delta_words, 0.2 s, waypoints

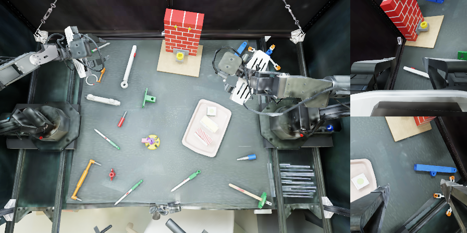R 193 621 287, -26 82 52, 45 -37 81, 62. L -233 645 391, 71 54 46, 22 45 -87, 42. Camera 877, 1 97 23, 100 -1 0

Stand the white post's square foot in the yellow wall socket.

R right 1 down 2 away 1 tipaway 0 L left 14 down 33 near 15 tipnear 5 cw 3 tipleft 5 close 1
